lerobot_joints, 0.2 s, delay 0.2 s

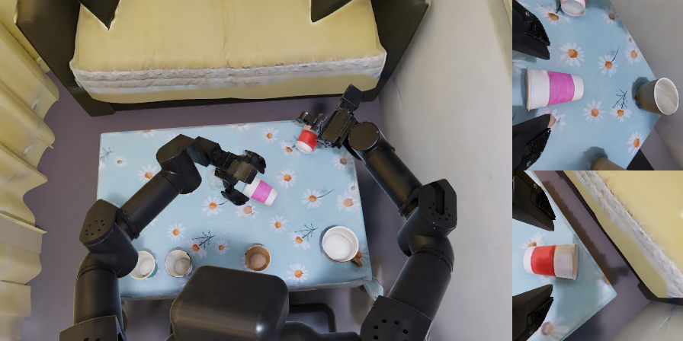R joints -62 -38 71 -63 -134 22 -47, 624 -244 85, 42 8 -90, -52 -80 -31, 82. L joints -57 17 -73 -59 -2 -6 -67, 456 -51 66, -19 -53 -83, -82 55 -16, 82. Camera 73 -36 1298, 33 -1 -94, -7 -100 -1
{"right_j1.pos": -62.3, "right_j2.pos": -38.1, "right_j3.pos": 71.3, "right_j4.pos": -62.7, "right_j5.pos": -133.7, "right_j6.pos": 21.7, "right_j7.pos": -47.4, "right_grip.pos": 100, "left_j1.pos": -57.3, "left_j2.pos": 16.8, "left_j3.pos": -73.2, "left_j4.pos": -59.2, "left_j5.pos": -2.0, "left_j6.pos": -5.6, "left_j7.pos": -66.7, "left_grip.pos": 100}

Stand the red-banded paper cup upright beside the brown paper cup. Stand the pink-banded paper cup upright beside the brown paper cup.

{"right_j1.pos": -62.4, "right_j2.pos": -32.9, "right_j3.pos": 73.4, "right_j4.pos": -53.8, "right_j5.pos": -131.6, "right_j6.pos": 22.6, "right_j7.pos": -43.7, "right_grip.pos": 100, "left_j1.pos": -56.7, "left_j2.pos": 14.0, "left_j3.pos": -73.9, "left_j4.pos": -53.2, "left_j5.pos": -2.7, "left_j6.pos": -9.0, "left_j7.pos": -65.2, "left_grip.pos": 100}
